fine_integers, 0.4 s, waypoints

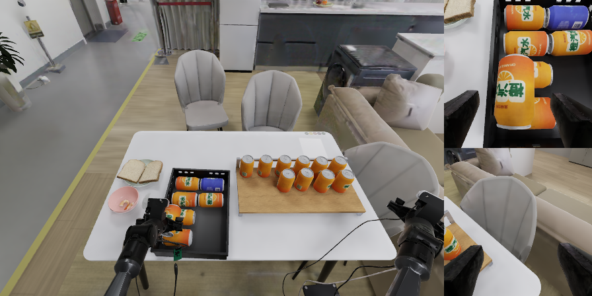R 247 -544 291, 61 -67 -44, -73 -69 4, 83. L 269 278 162, 61 -4 -80, -7 -100 -1, 83. Camera -82 75 895, 70 0 -71, 1 -100 1
24688,-54355,29070,21577,-8967,13260,8256,26916,27757,16233,29618,-1161,10008,8271

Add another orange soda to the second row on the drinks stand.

24673,-54380,29066,21578,-8991,13275,8268,27743,27877,9999,30557,-1182,6561,8298
